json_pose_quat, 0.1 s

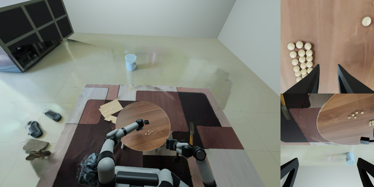R 278 -256 335, 57 -2 -82, 1 100 -2, 89. L 508 15 60, 9 -5 -99, -92 -39 -6, 26. Camera -82 5 1218, 69 1 -72, 6 -100 4
{"right": {"position": [0.278, -0.256, 0.335], "rotation": [0.301, 0.003, 0.954, -0.010], "gripper": 0.089}, "left": {"position": [0.508, 0.015, 0.060], "rotation": [0.003, -0.832, 0.553, -0.050], "gripper": 0.026}}

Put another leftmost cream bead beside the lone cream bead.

{"left": {"position": [0.504, 0.048, 0.060], "rotation": [-0.001, -0.830, 0.557, -0.037], "gripper": 0.028}}
